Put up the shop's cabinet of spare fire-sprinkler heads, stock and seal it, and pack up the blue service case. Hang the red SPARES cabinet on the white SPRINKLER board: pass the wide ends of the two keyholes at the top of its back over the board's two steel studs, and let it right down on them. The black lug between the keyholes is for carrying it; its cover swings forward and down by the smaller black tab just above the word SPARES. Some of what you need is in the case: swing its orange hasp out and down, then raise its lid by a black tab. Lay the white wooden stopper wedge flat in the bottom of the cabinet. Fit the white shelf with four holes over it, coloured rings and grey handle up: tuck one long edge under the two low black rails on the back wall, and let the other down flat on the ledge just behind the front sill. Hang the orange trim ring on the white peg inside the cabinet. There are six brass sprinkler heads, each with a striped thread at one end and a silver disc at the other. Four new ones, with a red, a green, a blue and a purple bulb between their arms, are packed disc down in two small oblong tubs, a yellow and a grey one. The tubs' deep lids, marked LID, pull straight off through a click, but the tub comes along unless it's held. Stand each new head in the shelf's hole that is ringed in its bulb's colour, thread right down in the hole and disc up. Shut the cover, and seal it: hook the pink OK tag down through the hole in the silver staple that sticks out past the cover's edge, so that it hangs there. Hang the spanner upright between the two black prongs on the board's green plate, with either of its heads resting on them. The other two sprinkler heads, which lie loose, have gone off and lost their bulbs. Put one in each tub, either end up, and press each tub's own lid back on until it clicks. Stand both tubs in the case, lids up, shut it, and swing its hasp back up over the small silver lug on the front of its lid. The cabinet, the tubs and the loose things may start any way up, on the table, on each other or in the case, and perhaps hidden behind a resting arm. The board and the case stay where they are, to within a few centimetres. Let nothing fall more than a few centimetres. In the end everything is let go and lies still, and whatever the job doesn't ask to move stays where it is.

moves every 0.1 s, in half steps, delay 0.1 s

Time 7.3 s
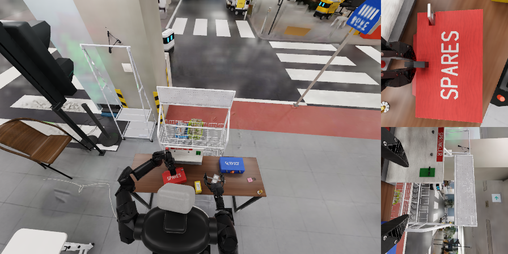C552 R544778364486498599599499514098e554765215 L461825379500600501405501468013e401745322

L500500500500500500495
L500500500500500500495
L500500500500500500495
L503482493500500500508
L504462489
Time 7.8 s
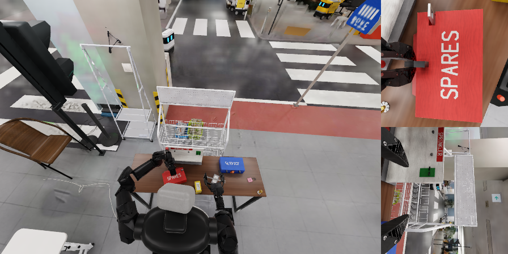C552 R544778364486498599599499514098e554765215 L461824379500600501405500468012e401745322

L505450487
L505450487
L509450484
L508452482e480476504
L510454478e478472505
